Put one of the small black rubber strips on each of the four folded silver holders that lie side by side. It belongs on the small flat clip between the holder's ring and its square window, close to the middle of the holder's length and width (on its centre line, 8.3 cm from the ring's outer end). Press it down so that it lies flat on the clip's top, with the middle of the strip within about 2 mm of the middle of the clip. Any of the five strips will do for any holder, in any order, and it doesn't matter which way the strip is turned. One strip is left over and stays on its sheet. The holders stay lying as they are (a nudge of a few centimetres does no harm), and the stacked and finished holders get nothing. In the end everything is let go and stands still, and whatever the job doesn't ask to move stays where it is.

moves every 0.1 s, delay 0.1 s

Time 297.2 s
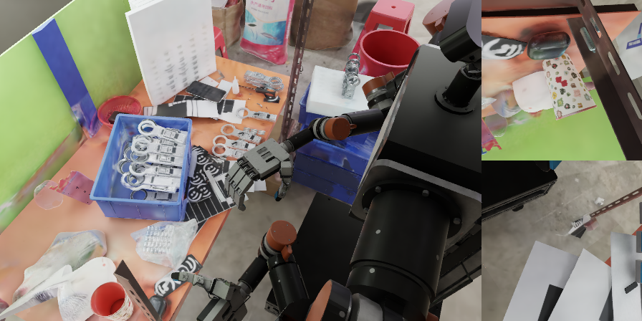C554 R519748404507598482600492498089e625716467 L459719313416533542467530410145e532716287

R499500502
R499500502
R499500502
R499500502
R499500502
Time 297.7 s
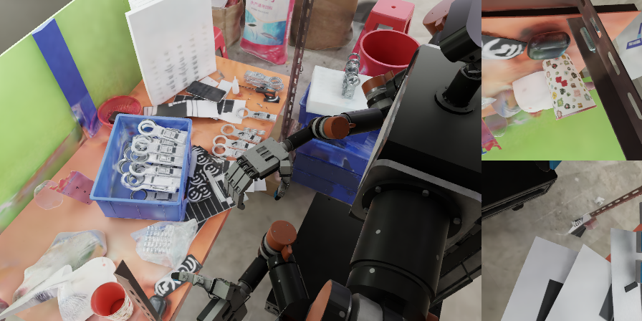C554 R519748405507598482600492498089e624716468 L459719313416533542467530410145e532716287

R499500502
hold
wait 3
R500500501
R499500502
R499500502
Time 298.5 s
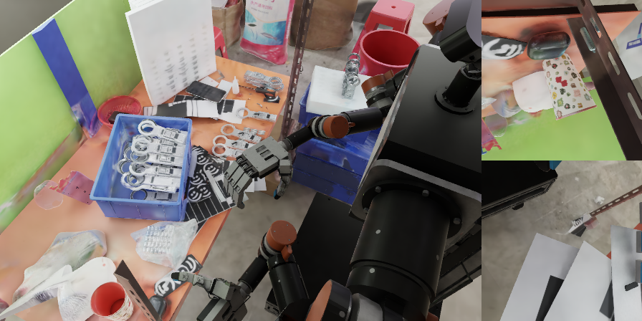C554 R518748405507598482600492498089e624716469 L459719313416533542467530410145e532716287

R500500502
R500500502
R500500502
R500500502
R499500502
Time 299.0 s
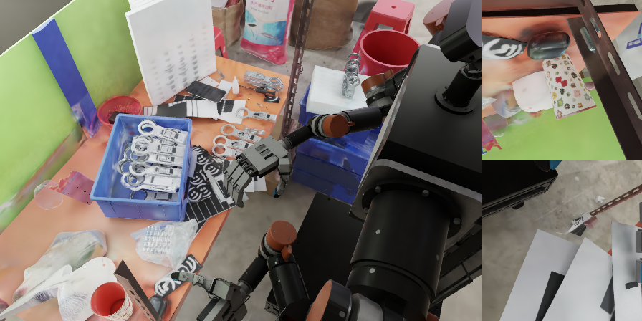C554 R518748406507598482600492498089e624716470 L459719313416533542467530410145e532716287

R499500502
R500500502
R500500503
R500500502
hold
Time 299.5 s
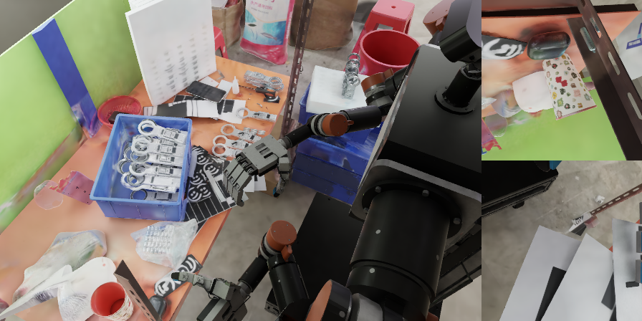C554 R518748407507598482600492498089e624716470 L459719313416533542467530410145e532716287

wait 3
R499500498
R498499497
R498499496500501500500
R498500497
R498500498
